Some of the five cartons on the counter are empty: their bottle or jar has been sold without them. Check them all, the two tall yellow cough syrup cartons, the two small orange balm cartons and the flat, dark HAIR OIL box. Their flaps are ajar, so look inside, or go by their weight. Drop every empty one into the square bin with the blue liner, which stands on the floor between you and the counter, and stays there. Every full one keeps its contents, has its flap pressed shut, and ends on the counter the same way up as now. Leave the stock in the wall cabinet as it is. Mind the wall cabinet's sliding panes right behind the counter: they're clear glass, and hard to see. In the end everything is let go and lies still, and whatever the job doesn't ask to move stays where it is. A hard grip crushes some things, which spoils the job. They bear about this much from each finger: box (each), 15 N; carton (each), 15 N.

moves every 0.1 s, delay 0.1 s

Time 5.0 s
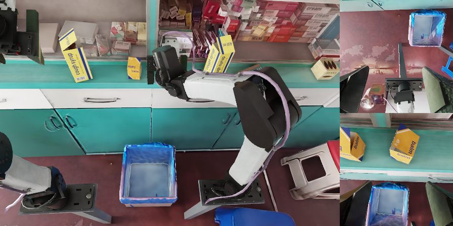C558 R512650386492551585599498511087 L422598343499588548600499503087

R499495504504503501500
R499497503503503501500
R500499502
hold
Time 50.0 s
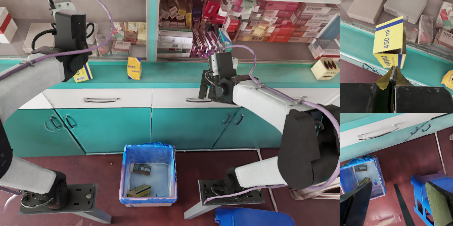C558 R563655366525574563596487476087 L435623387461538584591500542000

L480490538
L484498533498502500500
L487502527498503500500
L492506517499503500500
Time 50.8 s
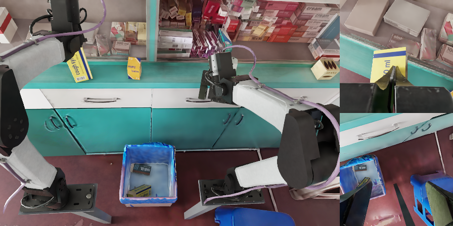C558 R564655366526574562596487476087 L429625400461539583591501542000

L496518504
L497515502
L497512501
L497507502
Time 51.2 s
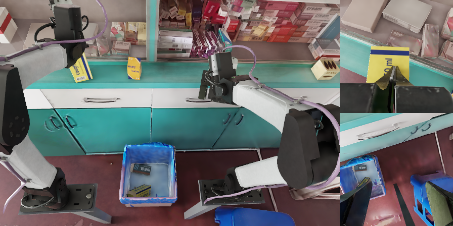C558 R564655366526574562596487476087 L429630400461539583591500542000

L497507501
L497507500
L497507500
L497507500
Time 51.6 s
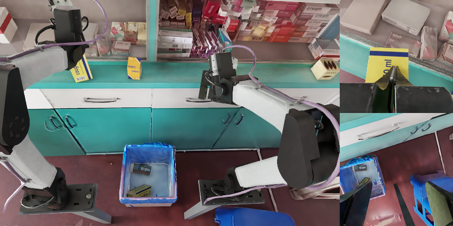C558 R564655366526574562596487476087 L429630401461537584591499542000

L497507500
L497507500
L497507500
L497507499
L498507499
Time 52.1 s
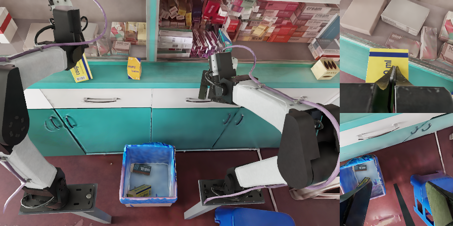C558 R564655366526574562596487476087 L428630401462537585591499541000

L498507498
L499506498
L499506498
L499506498
L499506498
L499506498
L498498499
L498490500
L499480498
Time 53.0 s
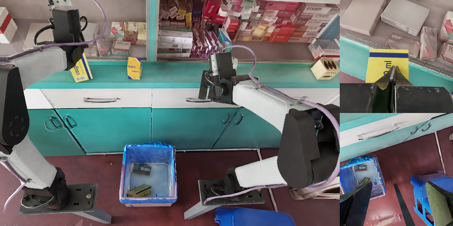C558 R564655366526574562596487476087 L428630401463537585591499541000

L500469496
L515466491499503500500
L530461488501506500500
L553470486502511499500
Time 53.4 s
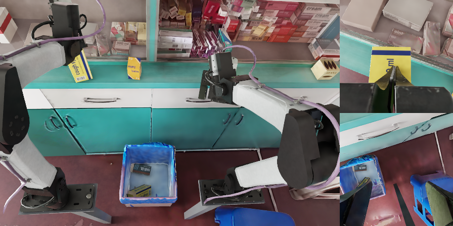C558 R564655366526574562596487476087 L428630400463543582591503540000

L572479483503516499500
L579492484503519498500
L574504483503519497500
L567507487505518495500
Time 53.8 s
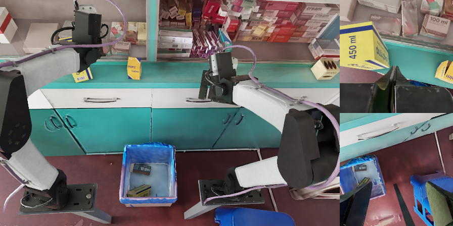C558 R564655366526574562596487476087 L445634395474548584596506526000

L567507493508518494500
L566506500510517493500
L565508504510517492500
L555503507510514493500
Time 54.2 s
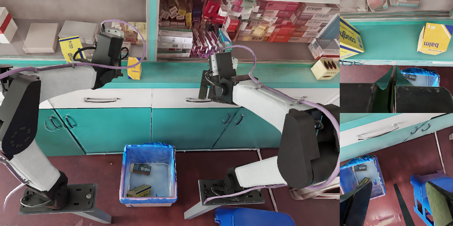C558 R564655366526574562596487476087 L465650387491555583600507506000

L546495509511512493500
L534480512512508493500
L525471513513505493500
L520467513512503493500
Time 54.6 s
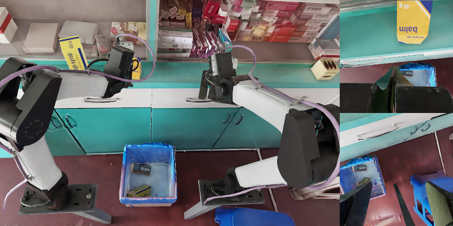C558 R564655366526574562596487476087 L473659385500557582600506496000

L518469512511502494500
L517470511511502494500
L517470511511502494500
L515472510510502495500
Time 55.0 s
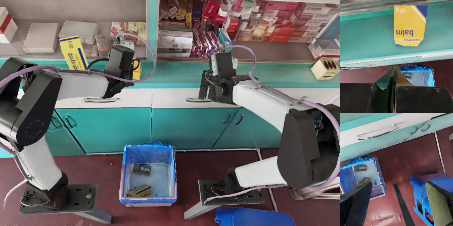C558 R564655366526574562596486476087 L475657386502555584600504495000

L510475508508501496500
L506479507506500497500
L503481506505500497500
L502483505504500498500
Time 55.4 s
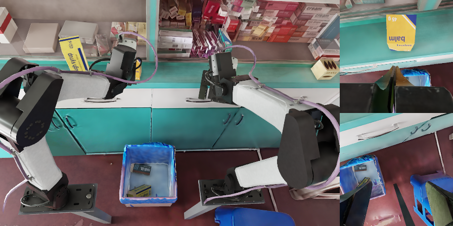C558 R564655366526574562596486476087 L478655387505551586600502493000

L502486503503500498500
L501493502
hold
L499503499
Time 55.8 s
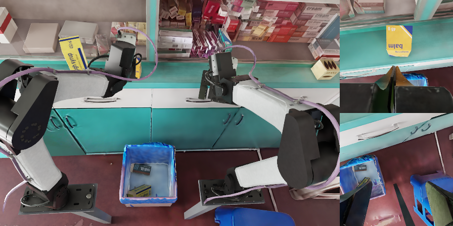C558 R564655366526574562596486476087 L478650389506547588600500493000

L499504499
L499503499
L499503499
L499503499
L499503499
L499503499
L499503499
L499503499
L499503499
L499503499
L502500509
L505498518
L506499529
L505509533497500502500
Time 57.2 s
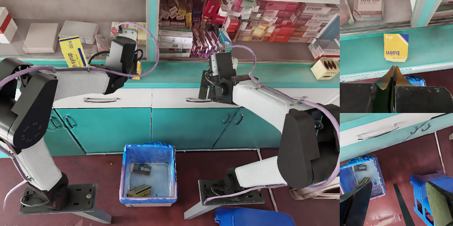C558 R564655366526574562596486476087 L480647391507545589600499493000

L500521532494499503500
L495525531493499504500
L493529522494500504500
L493532513494500504500
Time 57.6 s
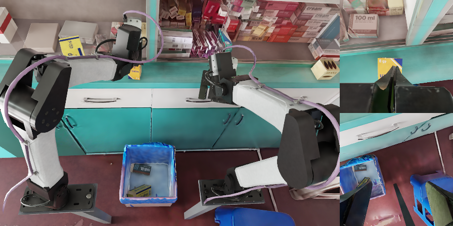C558 R564655366526574562596486476087 L483645404507544590600497493000

L494536505495500504500
L496536504496500504500
L496532503497500503500
L496529502
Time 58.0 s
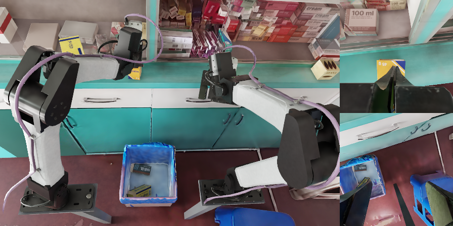C558 R564655366526574562596486476087 L483651405506547588600499493000

L495527500
L495529497
L494529496498500502500
L494527497498500503500
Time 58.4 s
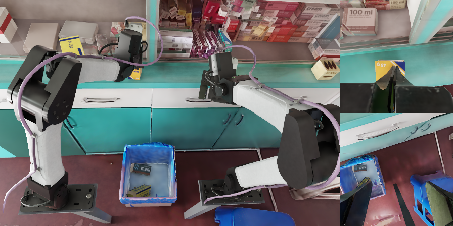C558 R564655366526574562596486476087 L483653406507546588600498493000

L495524498498500503500
L495523498498500503500
L495524497497500503500
L494524497497500503500
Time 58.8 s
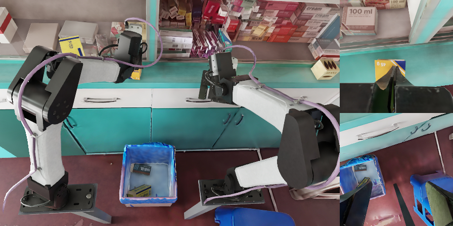C558 R564655366526574562596486476087 L483654406507546589600498493000

L495522497497500503500
L495517497497500502500
L496510498497500502500
L496508498
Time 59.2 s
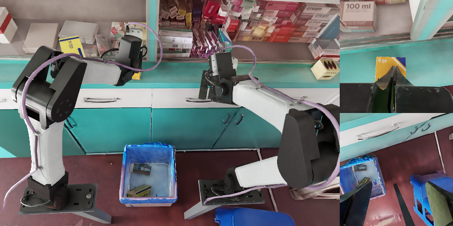C558 R564655366526574562596486476087 L483657405507546589600499493000

L496507498
L496508498
L496507498
L496507498
L496499499
L497490500
L497479497
L497468494
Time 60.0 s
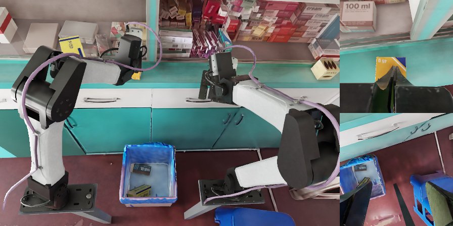C558 R564655366526574562596486476087 L483657406507547588600499492000

L499458477500499500540
L500448461501499500540
L504444445503499499540
L508441438507499497540
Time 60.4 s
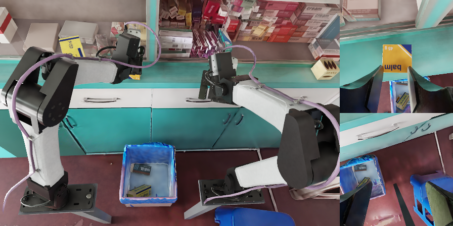C558 R564655366526574562596486476087 L480656398505554584600503492041

L512448445508499496540
L509457456507497496525
L505465478507496495506
L503471489507495495500
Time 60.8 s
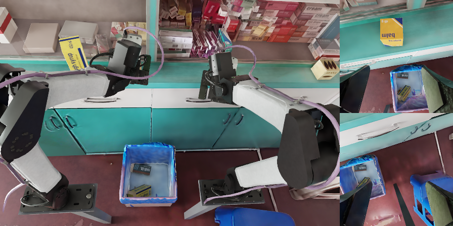C558 R564655366526574562596486476087 L482647382507554584599504489085

L502473495507496495500
L504471497507496495500
L505469498508497495500
L506469498508497495500
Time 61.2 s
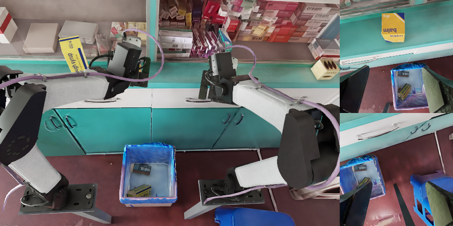C558 R564655366526574562596486476087 L481648380505554584599504491086

L505470499508498495500
L503477500506498496500
L501487501503499497500
L501496502
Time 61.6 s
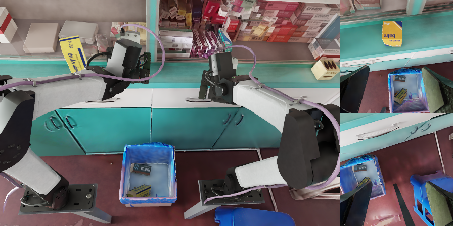C558 R564655366526574562596486476087 L482641379506549587600501493086

L502499502
L502499502
L502499502
L502499502
L502499502
L502499501
L502499501
L502499501
L502499501
L502499501
L502499501
L501499501
hold
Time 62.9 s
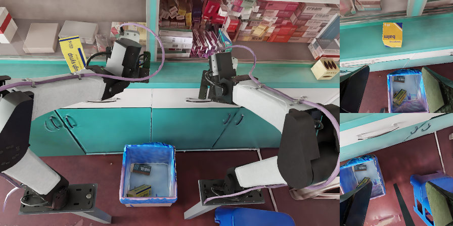C558 R564655366526574562596486476087 L482641379505549587600500494086

hold
hold
hold
hold
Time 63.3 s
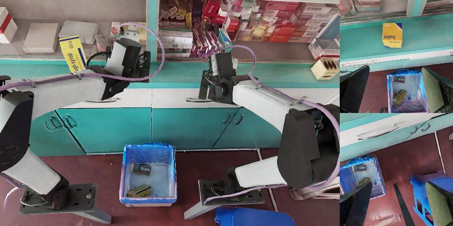C558 R564655366526574562596486476087 L482640380506548587600500493086

hold
hold
hold
hold
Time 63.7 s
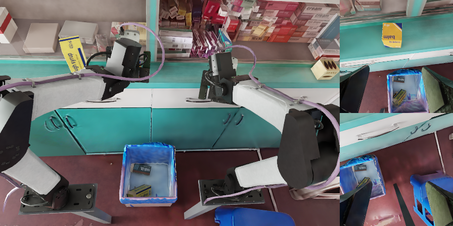C558 R564655366526574562596486476087 L482640380506548587600500493086

hold
hold
hold
hold
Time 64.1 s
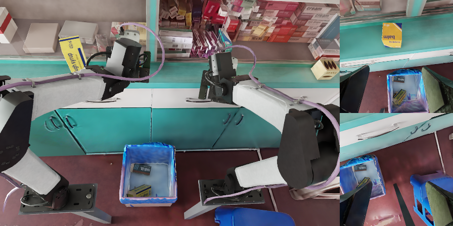C558 R564655366526574562596486476087 L482640380506548587600500493086

done
